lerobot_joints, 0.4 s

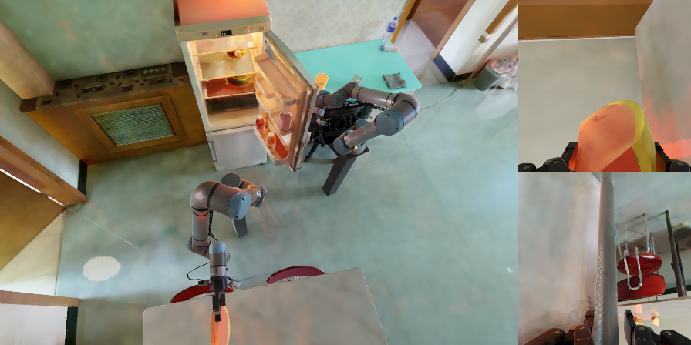R joints 103 -113 140 -77 -42 -137, 68 -91 179, -59 64 -50, -74 -67 1, 33. L joints 222 -60 126 -237 -62 -88, -604 743 244, -93 34 -12, 8 -13 -99, 76. Camera -668 588 1579, 42 -20 -88, -43 -90 0
{"right_j1.pos": 103.3, "right_j2.pos": -112.8, "right_j3.pos": 139.7, "right_j4.pos": -76.9, "right_j5.pos": -41.5, "right_j6.pos": -137.2, "right_grip.pos": 38, "left_j1.pos": 221.5, "left_j2.pos": -60.3, "left_j3.pos": 125.7, "left_j4.pos": -236.9, "left_j5.pos": -61.8, "left_j6.pos": -87.9, "left_grip.pos": 87}

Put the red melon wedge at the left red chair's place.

{"right_j1.pos": 103.3, "right_j2.pos": -112.8, "right_j3.pos": 139.7, "right_j4.pos": -76.9, "right_j5.pos": -41.5, "right_j6.pos": -137.2, "right_grip.pos": 38, "left_j1.pos": 243.1, "left_j2.pos": -51.7, "left_j3.pos": 120.5, "left_j4.pos": -238.1, "left_j5.pos": -81.2, "left_j6.pos": -86.6, "left_grip.pos": 86}
